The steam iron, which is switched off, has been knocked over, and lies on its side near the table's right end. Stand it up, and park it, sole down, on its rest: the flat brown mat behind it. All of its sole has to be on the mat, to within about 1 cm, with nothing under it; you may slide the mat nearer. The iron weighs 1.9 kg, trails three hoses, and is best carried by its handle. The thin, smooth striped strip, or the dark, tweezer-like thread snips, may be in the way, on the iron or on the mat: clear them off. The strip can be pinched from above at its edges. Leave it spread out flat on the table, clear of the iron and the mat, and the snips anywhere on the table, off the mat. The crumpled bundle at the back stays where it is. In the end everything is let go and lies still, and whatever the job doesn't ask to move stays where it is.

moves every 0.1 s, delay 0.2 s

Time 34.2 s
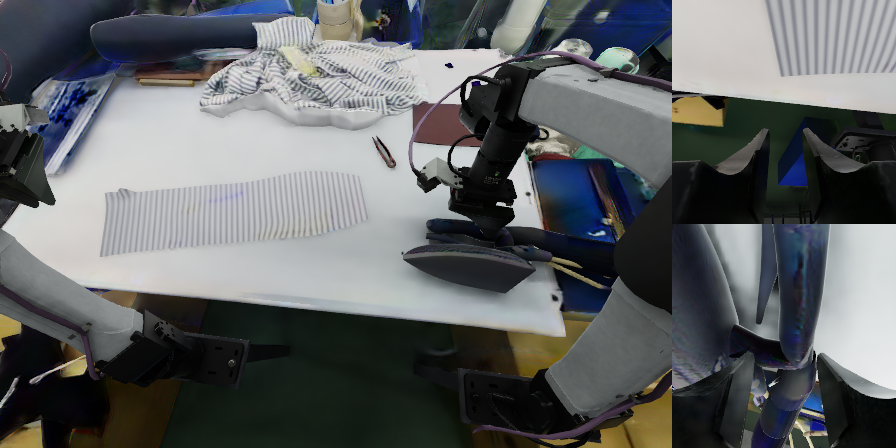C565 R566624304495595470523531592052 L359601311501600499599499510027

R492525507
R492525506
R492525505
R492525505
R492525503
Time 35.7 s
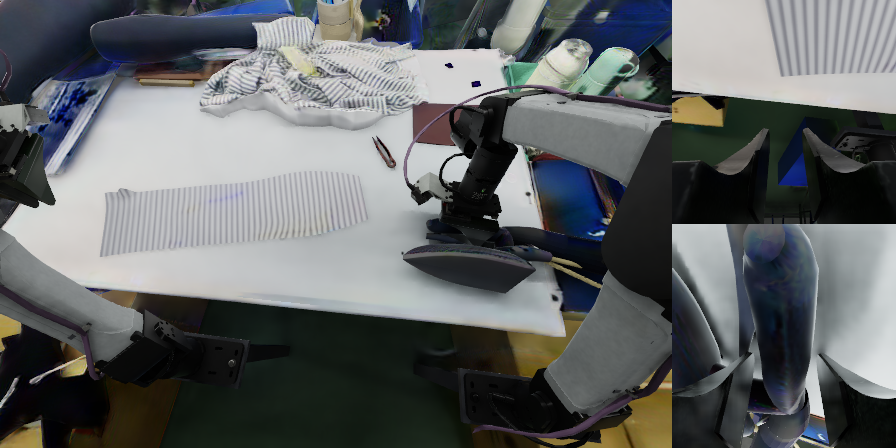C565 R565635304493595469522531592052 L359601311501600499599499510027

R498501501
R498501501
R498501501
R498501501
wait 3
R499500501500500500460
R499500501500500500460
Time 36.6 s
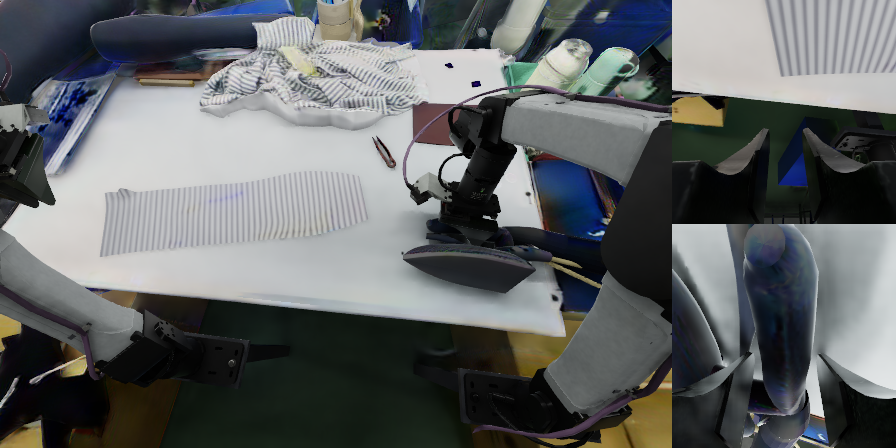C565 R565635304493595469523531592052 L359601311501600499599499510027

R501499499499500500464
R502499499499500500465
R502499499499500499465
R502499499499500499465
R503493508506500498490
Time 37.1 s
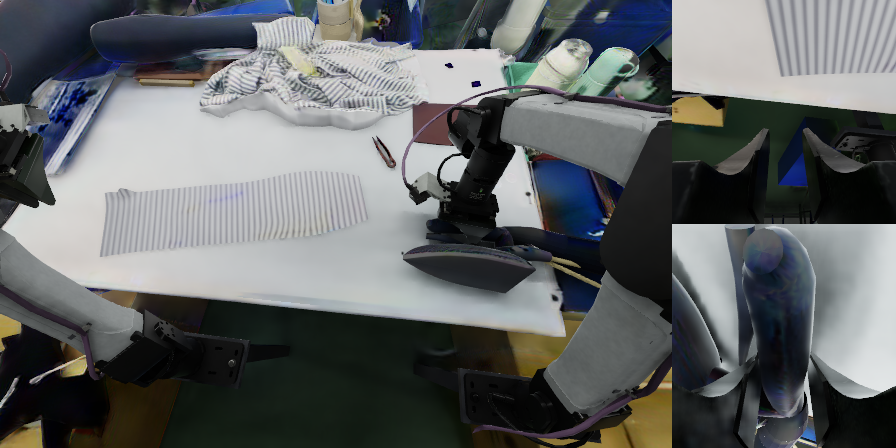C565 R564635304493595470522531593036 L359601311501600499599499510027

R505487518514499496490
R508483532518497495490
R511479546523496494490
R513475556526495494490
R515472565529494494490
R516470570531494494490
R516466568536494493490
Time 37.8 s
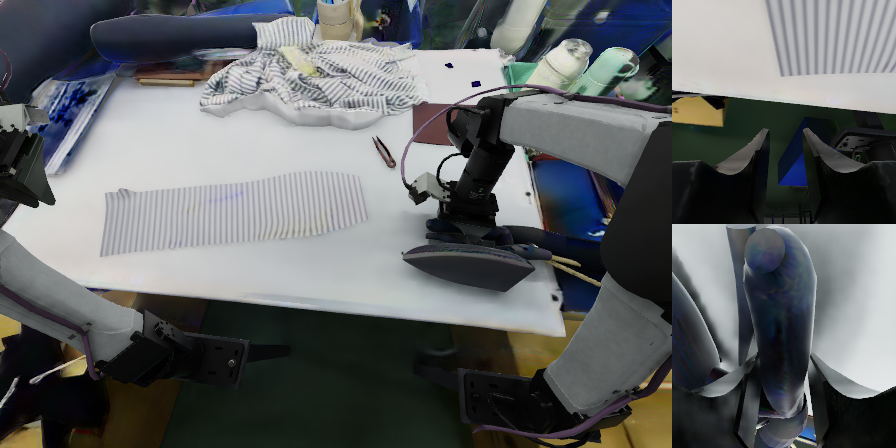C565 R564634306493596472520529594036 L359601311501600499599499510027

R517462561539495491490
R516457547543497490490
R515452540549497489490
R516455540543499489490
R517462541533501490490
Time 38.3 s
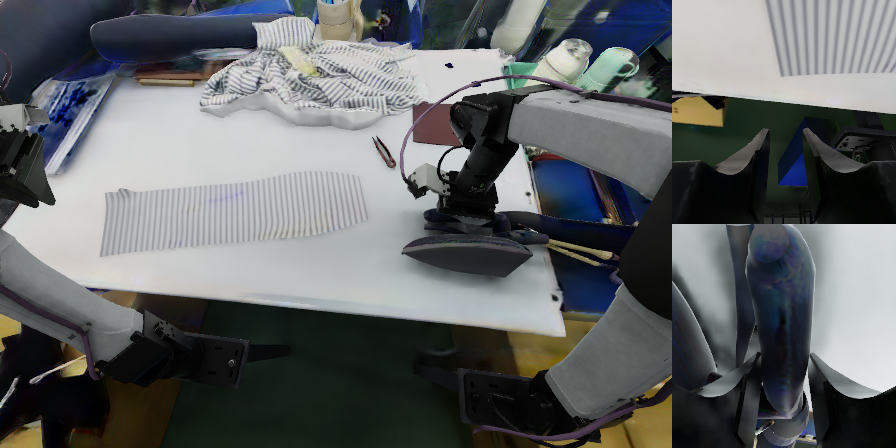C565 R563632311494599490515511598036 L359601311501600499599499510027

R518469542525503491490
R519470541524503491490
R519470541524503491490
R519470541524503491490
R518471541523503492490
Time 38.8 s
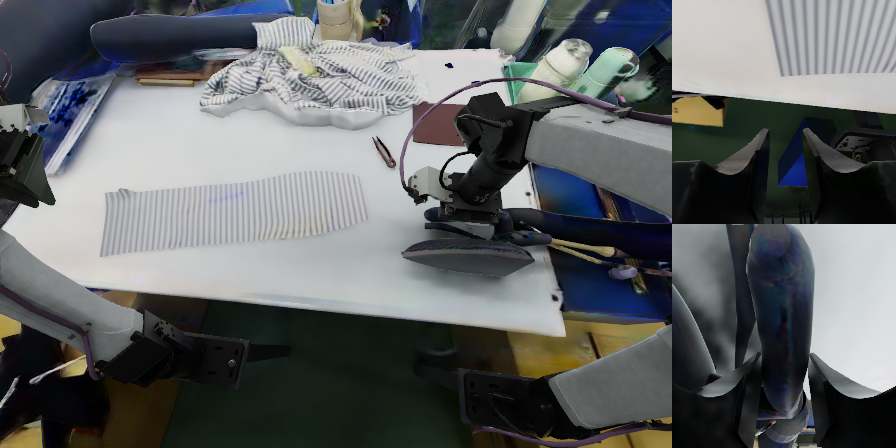C565 R563629311495600503512498599036 L359601311501600499599499510027

R516473537521503493490
R513478528516502494490
R509484518510501496490
R505490509505500497490
R502494503
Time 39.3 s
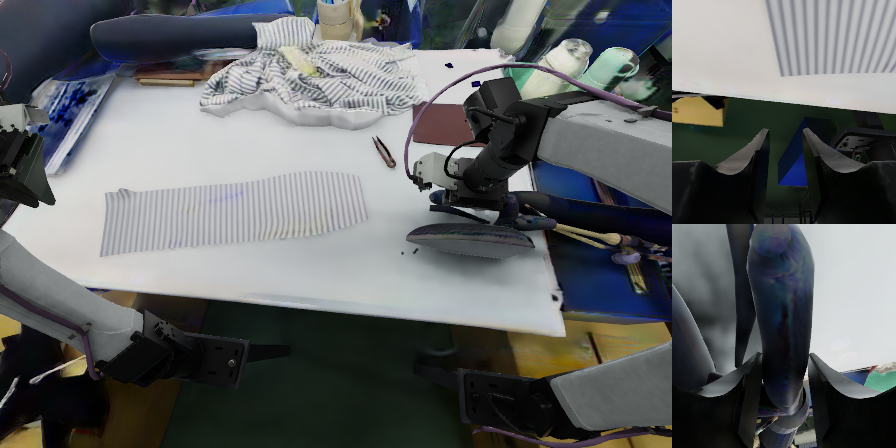C565 R566624320501598520514480597036 L359601311501600499599499510027

R501496501
R501496501
R501496501
R501496501
R500497500
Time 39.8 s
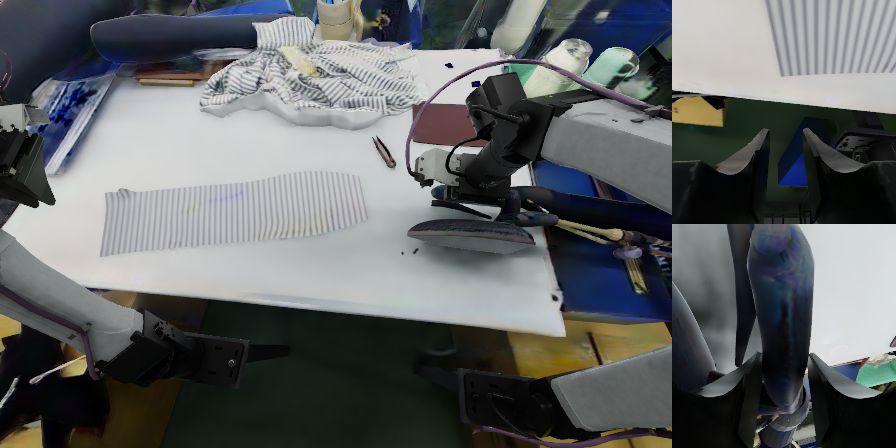C565 R567623322502597523514477596036 L359601311501600499599499510027

hold
R499500497
R499501497
R499501497
R499501497
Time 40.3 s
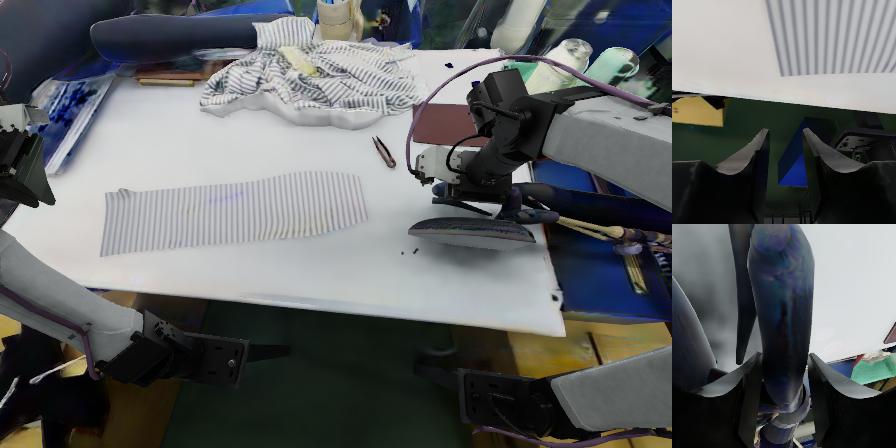C565 R567622323503597524513476596036 L359601311501600499599499510027

R499501497
R499501497
R500502497
R499502497
R498496492507500499490
R498491488515500498490
R497487483522500497490
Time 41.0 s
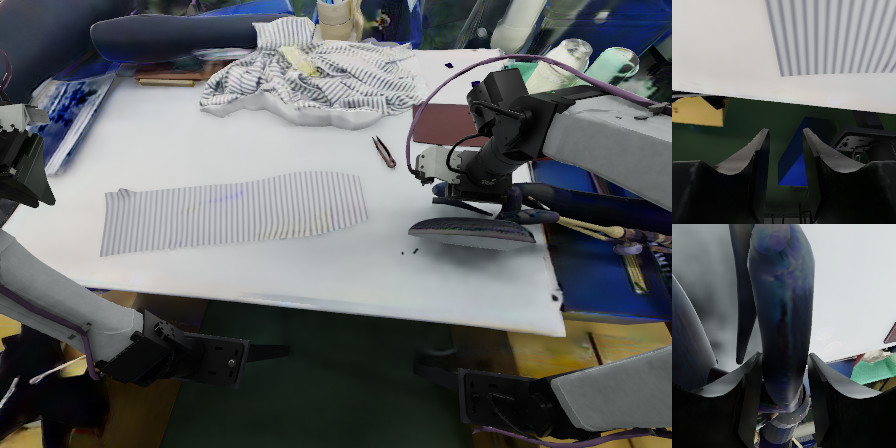C565 R567621322503597524513475596036 L359601311501600499599499510027

R497488482524501496490
R497495485525502496490
R497499489525502496490
R497502490526503496490
R497503490527503497490
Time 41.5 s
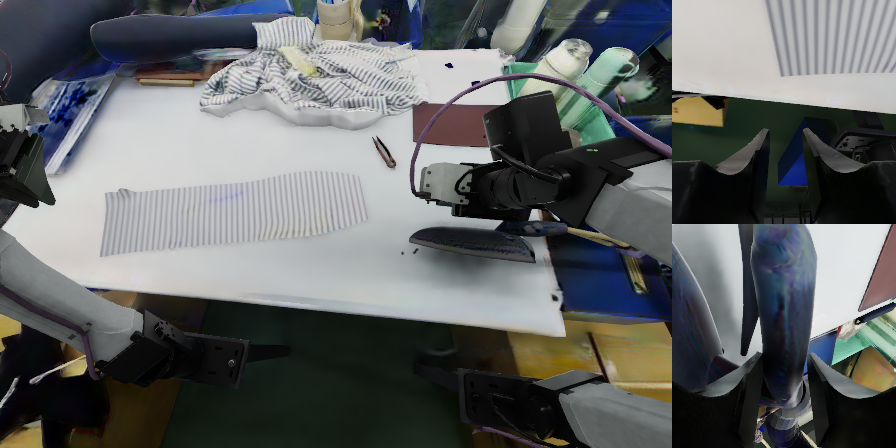C565 R567613315506587550509450586036 L359601311501600499599499510027

R497505490526504497505
R497506490525504498500
R496509491521504499500
R495510490518503501500
R494513490513502502500
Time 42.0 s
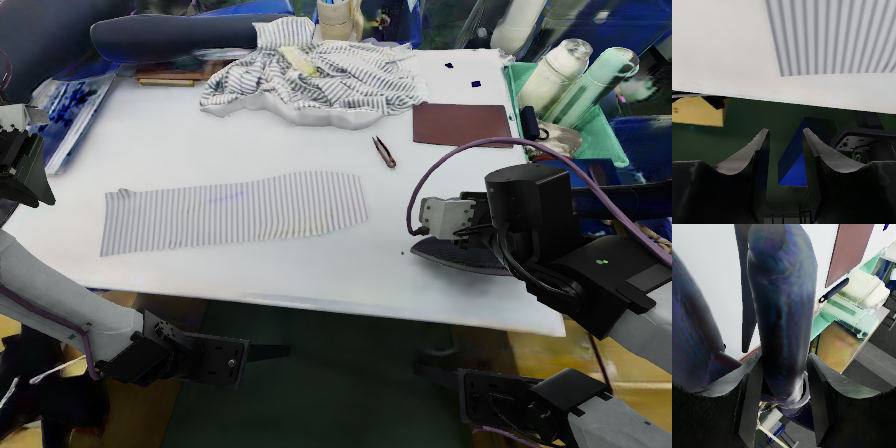C565 R566609307511567573504426567036 L359601311501600499599499510027

R493514490509502504500
R492515490505502505500
R491517489502501505500
R491518488499501506500
R491520487497501507500
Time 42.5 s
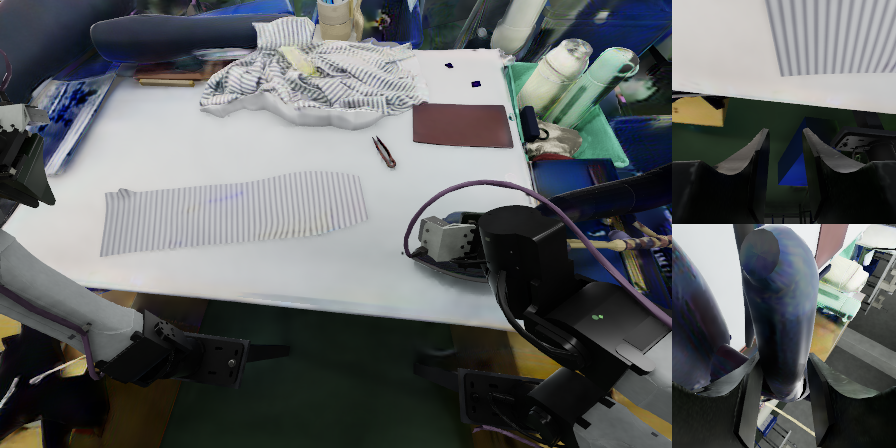C565 R566609301514558580502419558036 L359601311501600499599499510027

R490521488496500507500
R490520489495500507500
R490519492496500507500
R490518493495500506500
R490516495495500507500
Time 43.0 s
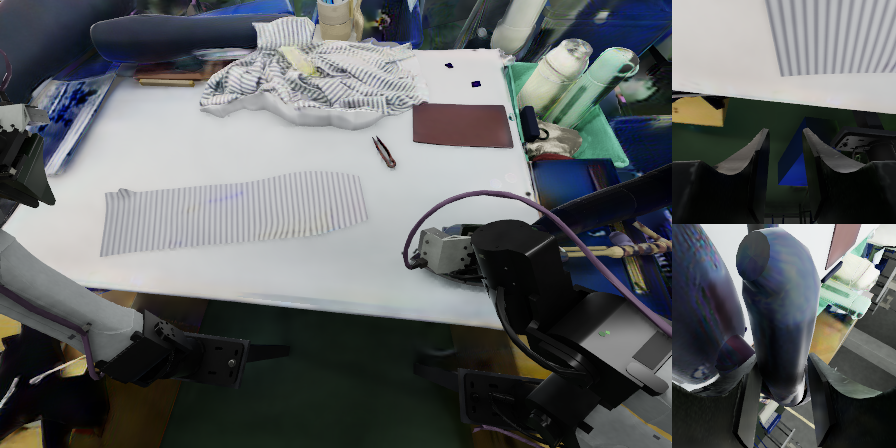C565 R566611296515561578503421562036 L359601311501600499599499510027

R490513497497500507500
R489515495494500507500
R489516493491500507500
R489516492487501508514
R489517492483501508507
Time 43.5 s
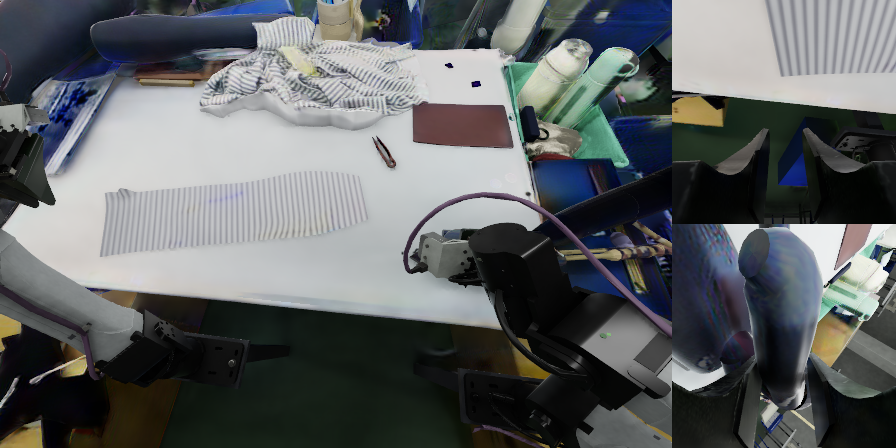C565 R566613294514564576503423564036 L359601311501600499599499510027

R488518493479500508500
R489523492476499507500
R489522493481498507500
R489522494487498506500
R489522495491498505500
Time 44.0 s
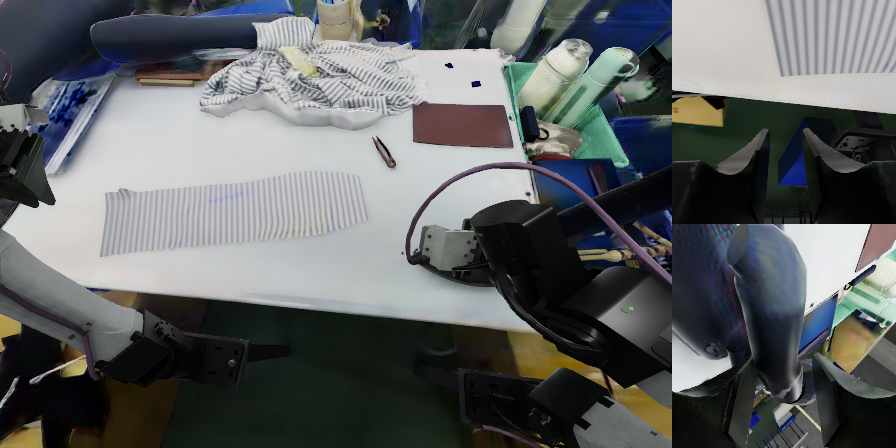C565 R566611293513575565508434575044 L359601311501600499599499510027

R490522495491498504500
R490522495492498504500
R490523495492498504500
R490522496492498504500
R492520495493499503500
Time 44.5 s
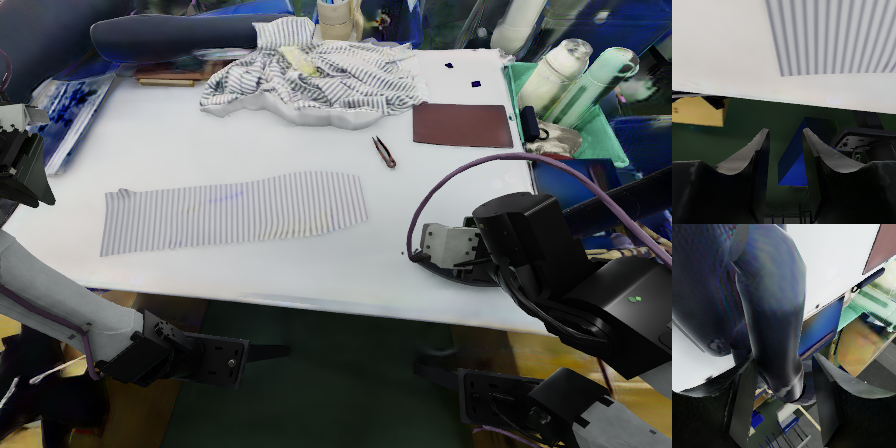C565 R565611293512577562509437577044 L359601311501600499599499510027

R495515494495499503500
R498511494496499501500
R500510493496499500500
R502509493497500499500
R502509493497500499500
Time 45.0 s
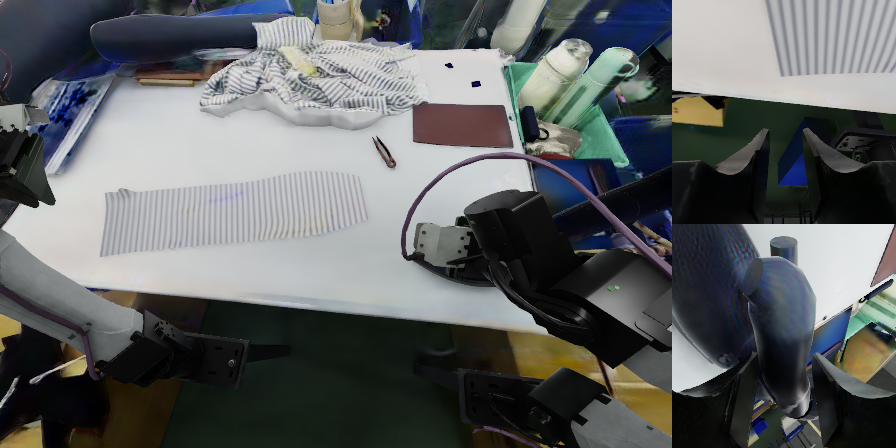C565 R563614293509579560511439579044 L359601311501600499599499510027

R503508493496500499500
R504508492496500498500
R504507492496499498500
R503507493496499498500
R504506493496500498500
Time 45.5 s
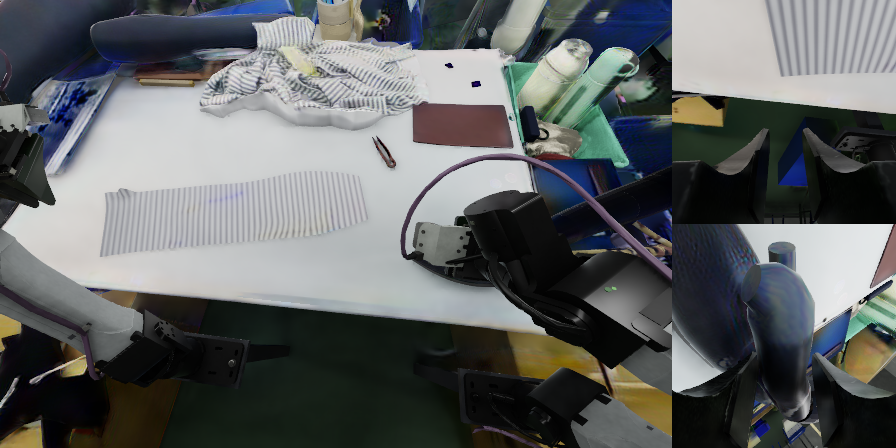C565 R562614294508579561512439578044 L359601311501600499599499510027

R503506493496499498500
R503506493496499498500
R503506493496499498500
R503506493496500499500
R503505493496500499500
R503506493496500499500
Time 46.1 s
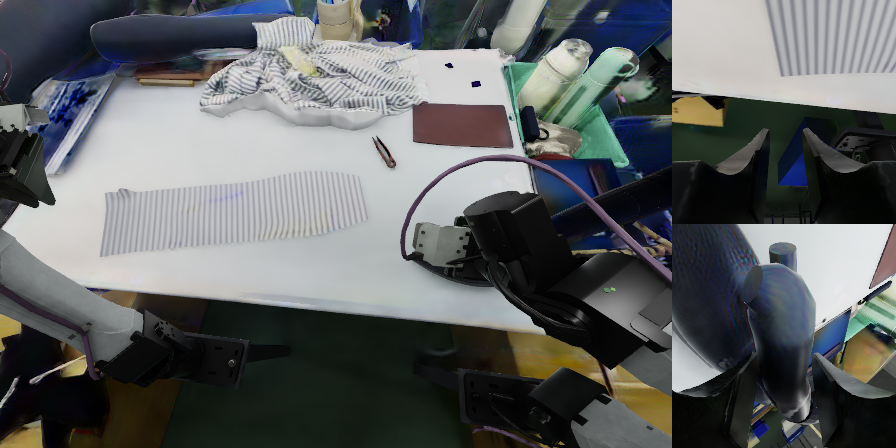C565 R562614294508579561511438578044 L359601311501600499599499510027

R503505493496500499500
R502505493496500499500
R502505493496500499500
R504506495496498499505
R506506498496497499505
R506505499497496499500
R507503502498496499500
R508502504498495499500
R507501505499496499500
R505499504
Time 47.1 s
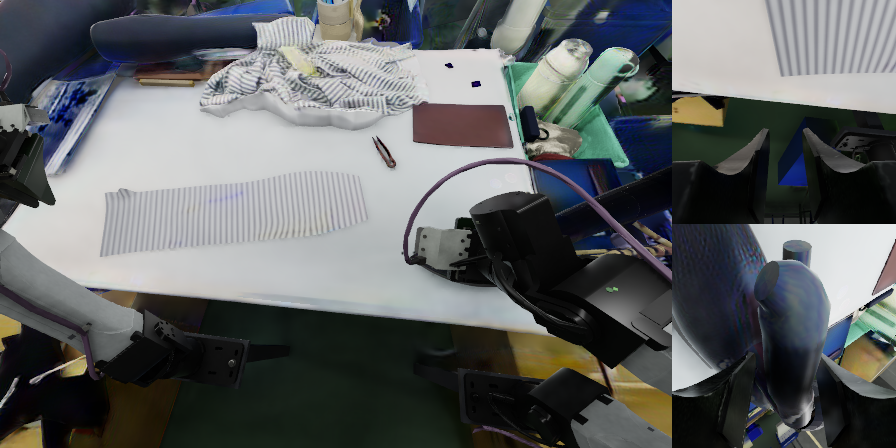C565 R563616294505580559507441580049 L359601311501600499599499510027

R503497503
R503496503
R503496503
R503496503
R502496503
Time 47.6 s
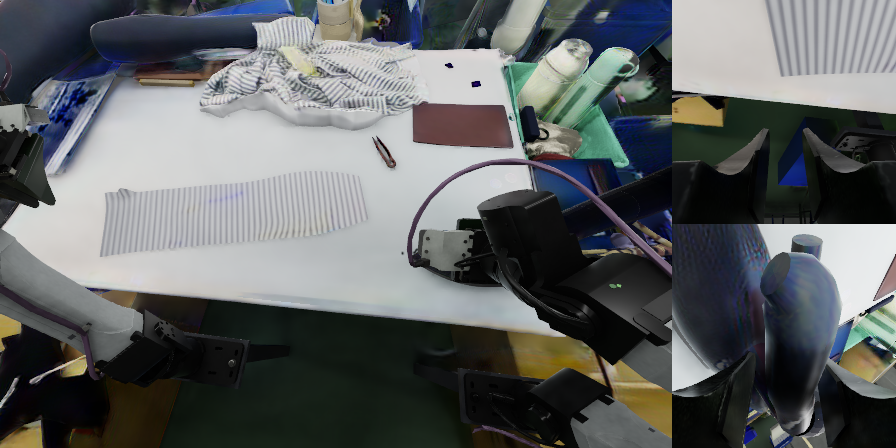C565 R564617294504582558504442581049 L359601311501600499599499510027

R502496503
R502496503
R502496503
R502496503
R502496503
R501496503
R500496503
R500496502
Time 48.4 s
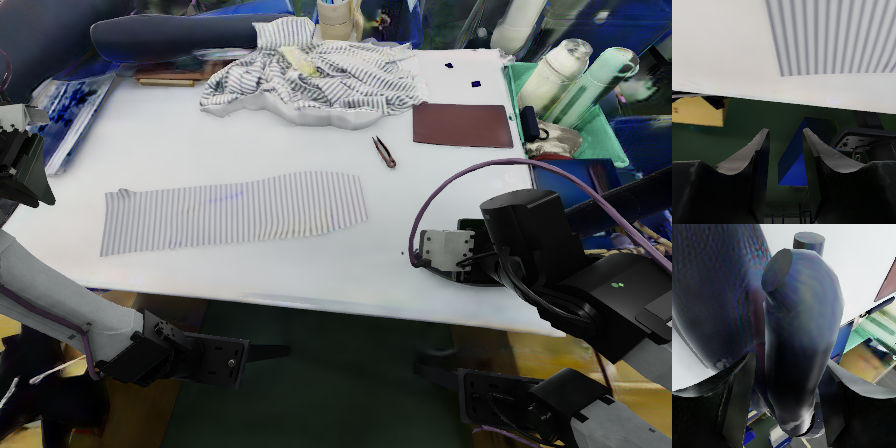C565 R565617294503582557504443582049 L359601311501600499599499510027

R500496502
R500496502
R500497502
R500497502
R500497502
R500497502
R500497502
R500497502
R499498502
R499498503501500500460
R499498502501500500460
R499501498498500500465
R498502498498499501465
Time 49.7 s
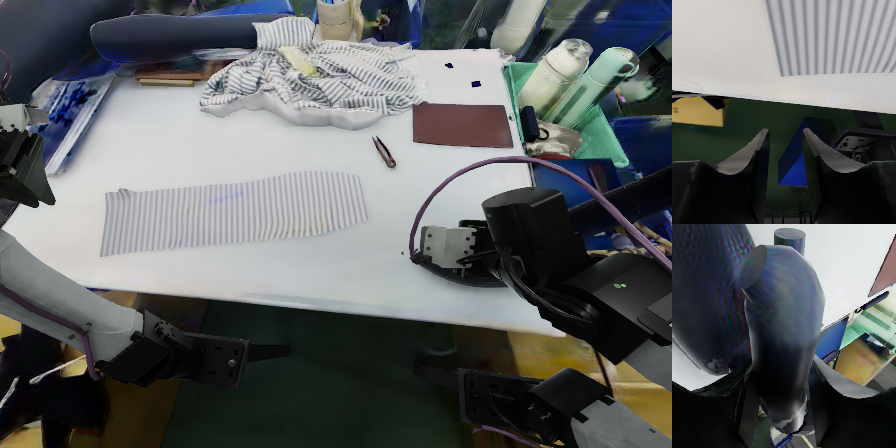C565 R565616295505580560505440580036 L359601311501600499599499510027

R498502498498499501465
R499490500499499500490
R500479502500500500490
R500469504
R500459510504501501490
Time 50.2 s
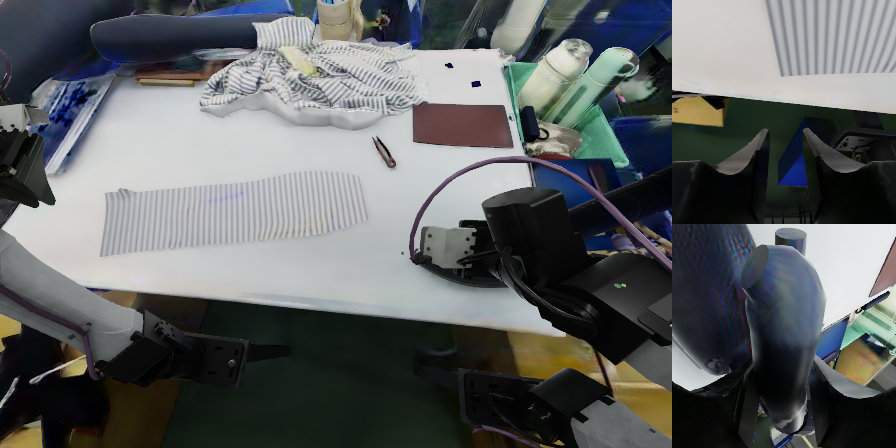C565 R565616295505581558505441581036 L359601311501600499599499510027

R499453522509501502490
R499446536514502502490
R499443549518502502490
R498443550521501502490
R497444549524500502490
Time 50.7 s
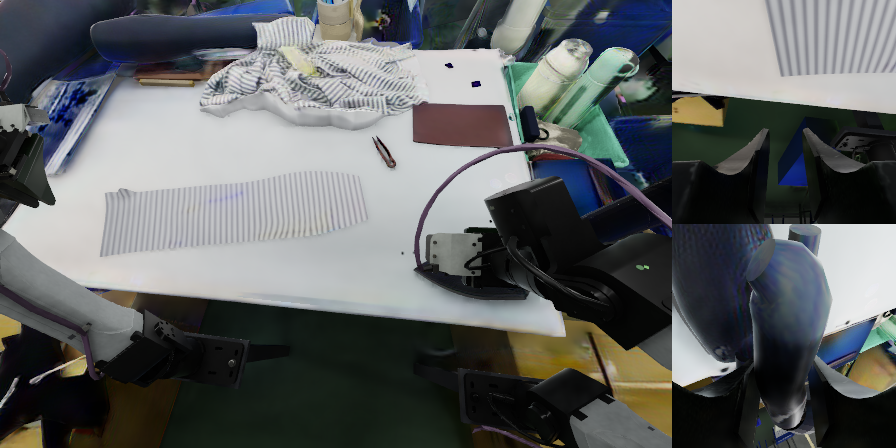C565 R567616289506590543504457590036 L359601311501600499599499510027

R496445547526499501490
R496441554526499501490
R497441554527499501490
R496441553527499501490
R496442551528499500490
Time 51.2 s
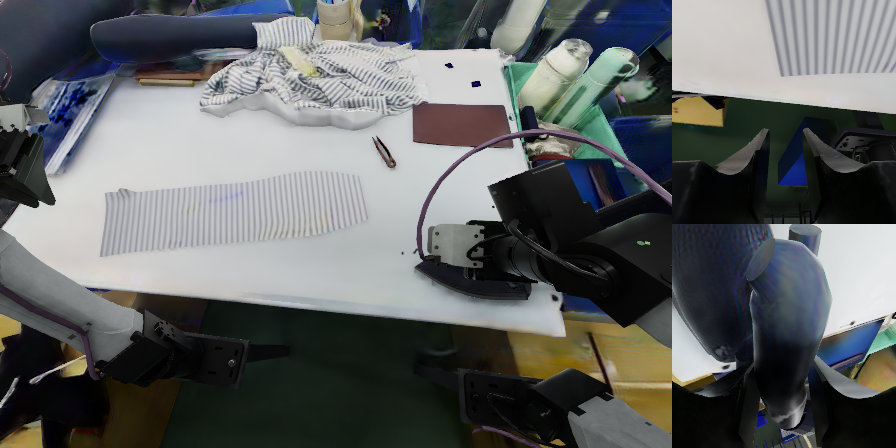C565 R567615290506592539506461592036 L359601311501600499599499510027

R495442551529499500490
R495442551529499500490
R495442551529499500490
R495443550528499500490
R498444559527500501490
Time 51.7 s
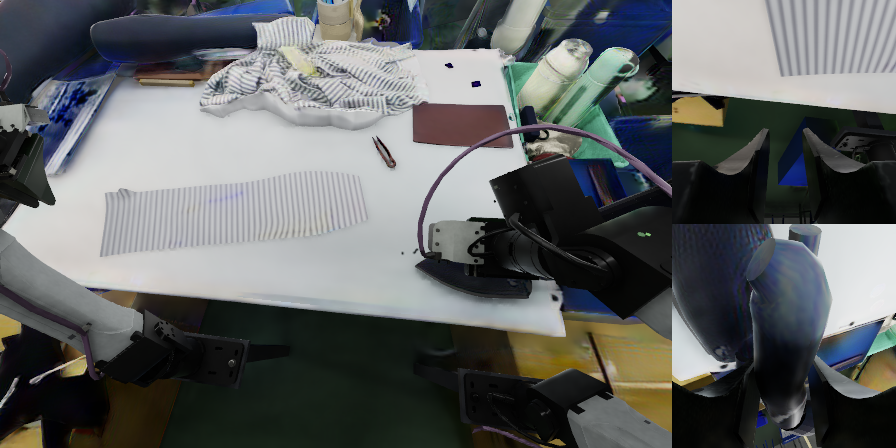C565 R567615291505592539506461592036 L359601311501600499599499510027

R500451554525501501490
R503459558522502500490
R503469563518502500490
R503474570516501500490
R501473567518501502490
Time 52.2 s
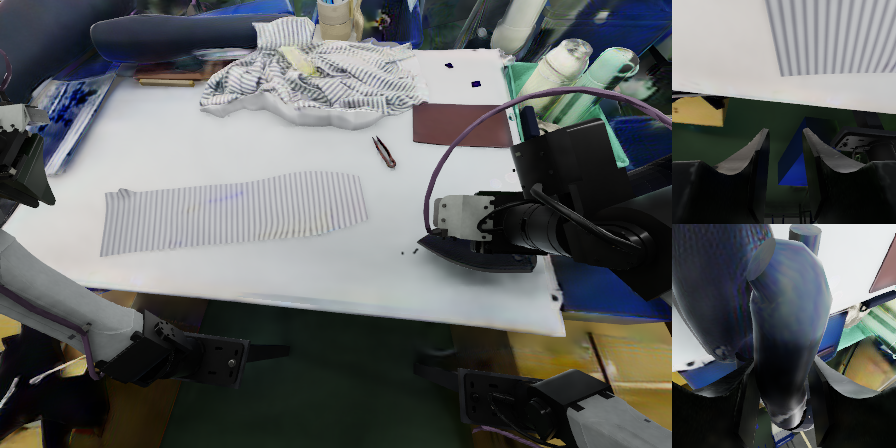C565 R568606300505588547504453588036 L359601311501600499599499510027

R499469571521500503490
R498466575523499504490
R496466566522499504490
R495467560522498503490
R496466562522498503490
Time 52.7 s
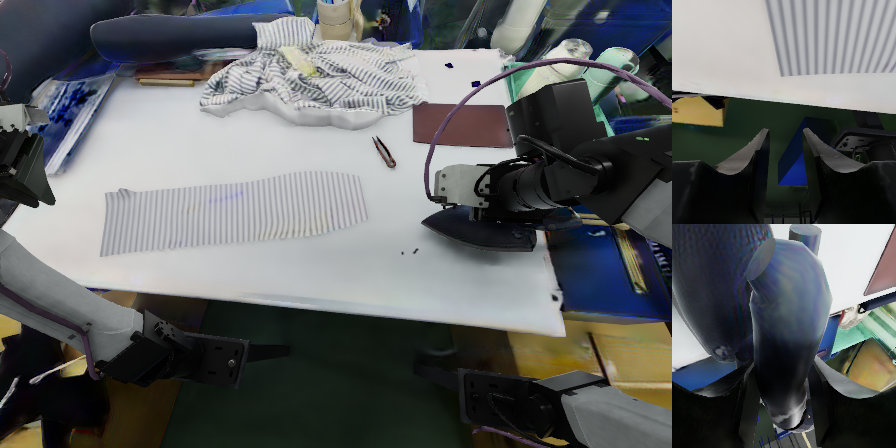C565 R572608312508590543506457590036 L359601311501600499599499510027

R498467569520499503490
R499468568520499503490
R501466571521499502490
R501464569522499502490
R500464567521499502490
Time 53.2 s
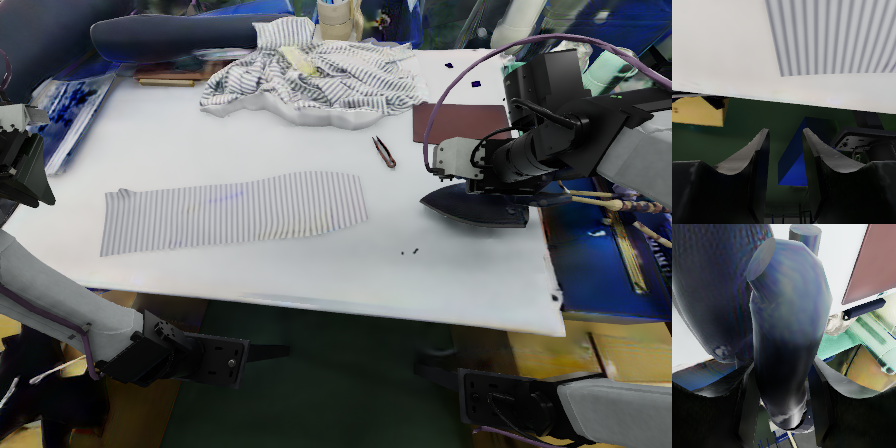C565 R573609325507590543506456590036 L359601311501600499599499510027

R499464564521498502490
R499464558521498502490
R498463552521498502490
R498463548520498502490
R497463543520499503490
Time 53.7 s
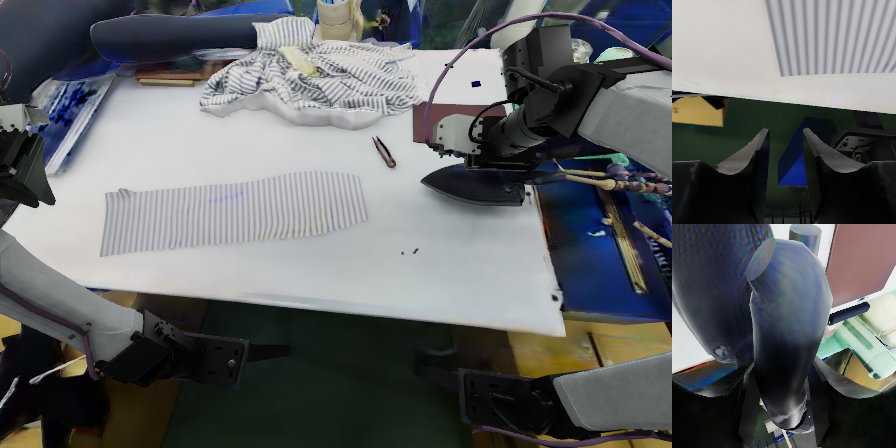C565 R575610337507590544507456589036 L359601311501600499599499510027

R496463541520499503490
R496463540520499502490
R496464540520498502490
R497464541520498502490
R498464542520498502490
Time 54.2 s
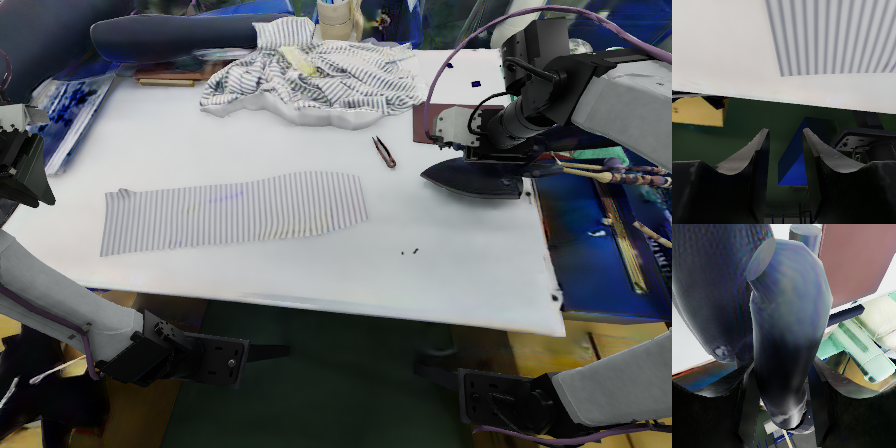C565 R575610341507590544507456589036 L359601311501600499599499510027

R498463541521499502490
R497462538521499502490
R496461536521499502490
R495460535521499503490
R495460535521499503490
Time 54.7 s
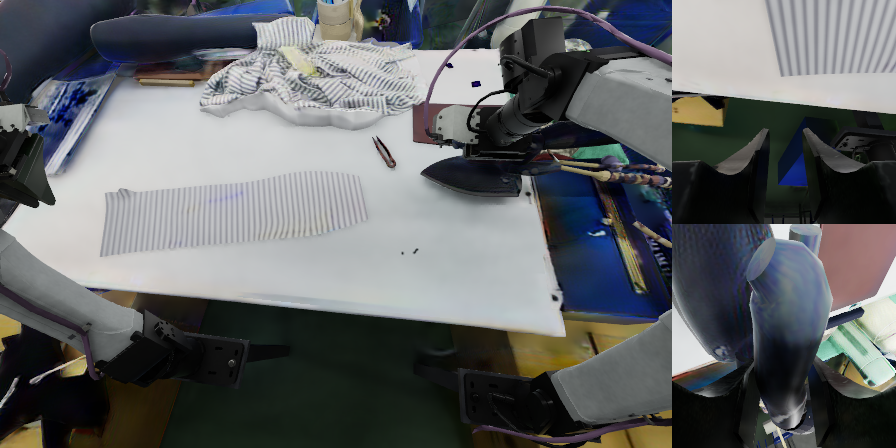C565 R576612343507590543507456590036 L359601311501600499599499510027

R495460535521499502490
R495462534521499502490
R496466531519499502490
R496471528518499502490
R497473525516499502490
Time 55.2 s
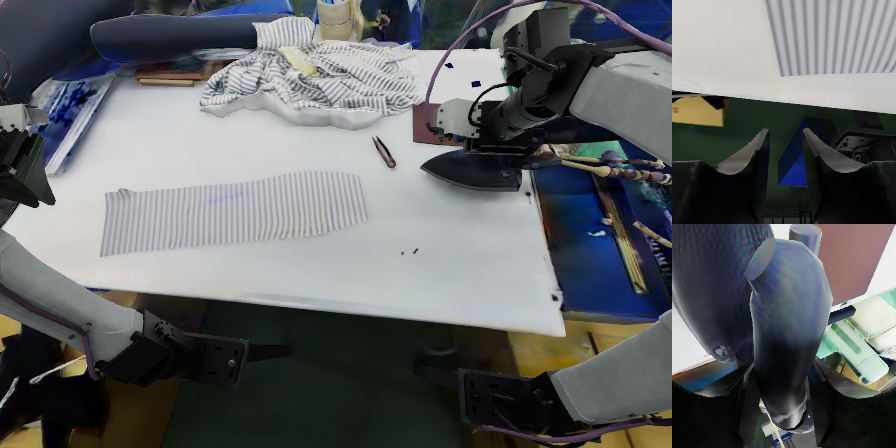C565 R576609346507588546507453588036 L359601311501600499599499510027

R497475523515499501490
R498476521514499501490
R498478518513500501490
R498480516511500501490
R499481513510500501490
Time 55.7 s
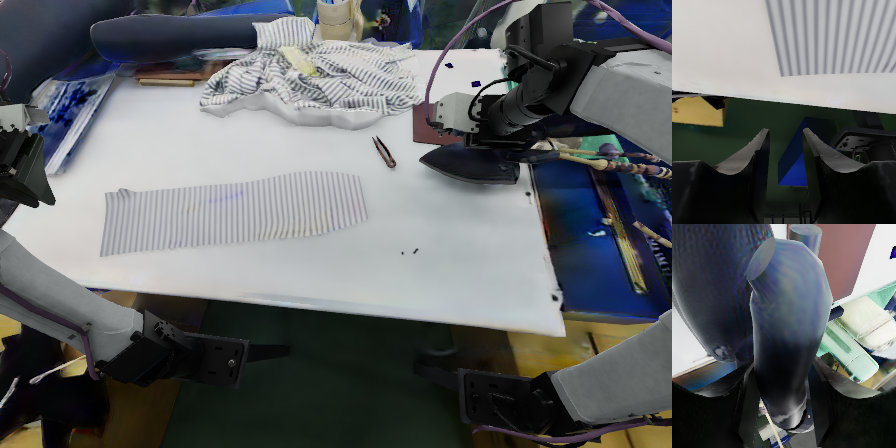C565 R575607348506586551507449586036 L359601311501600499599499510027

R499483510508500501490
R499485508507500500490
R499486507506500500490
R500488507506500500490
R499490507505500500490
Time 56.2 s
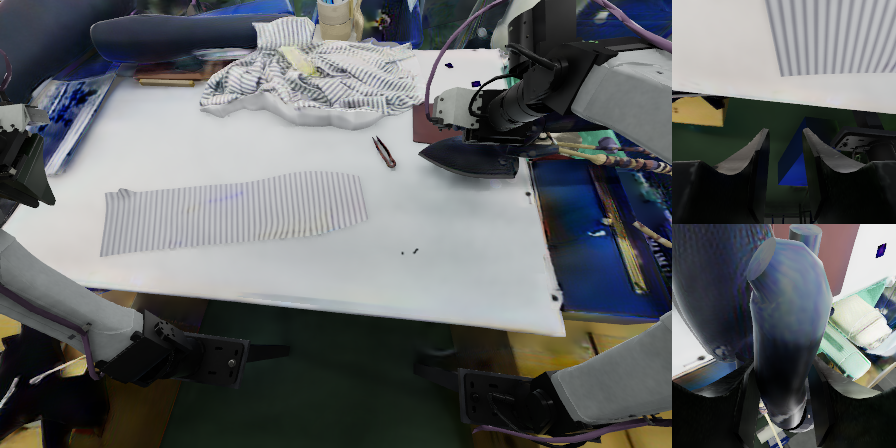C565 R575605350505584554507446584036 L359601311501600499599499510027

R499493508505500500490
R499495508504500500490
R499496508504500500490
R499496508504500500490
R499496508504500500490
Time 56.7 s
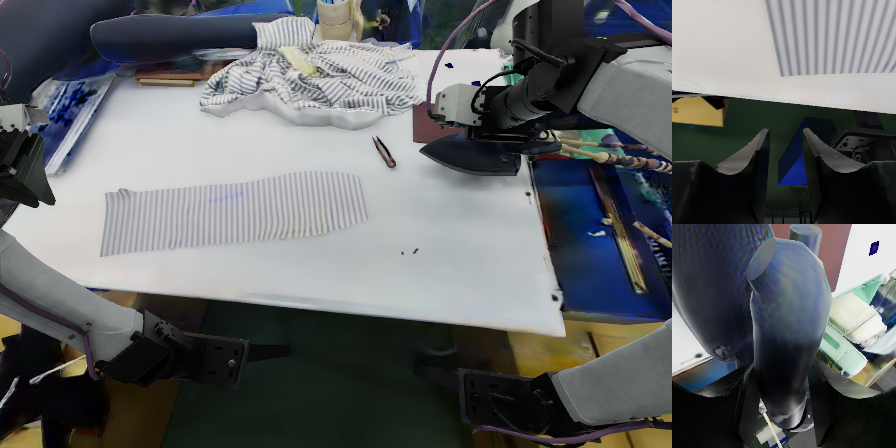C565 R575604350505583555507444583036 L359601311501600499599499510027

R500496508504500500490
R500496508504500500490
R500496508504500500490
R499496508504500500490
R499496508504500500490
R500496508504500500490
R504495522504500500490
R507494537504500500490
R507495539504500500490
R510504549503500500490
R510519550
R508530541496499501490
R508534541494499501490
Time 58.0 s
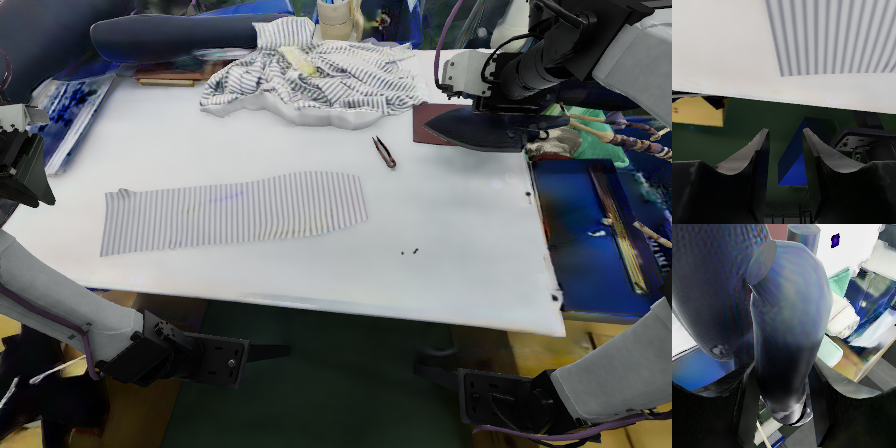C565 R577593360506578562507438578036 L359601311501600499599499510027

R507533540494498501490
R504531541495498502490
R502529541498498502490
R499529534498498503490
R498532528497497503490
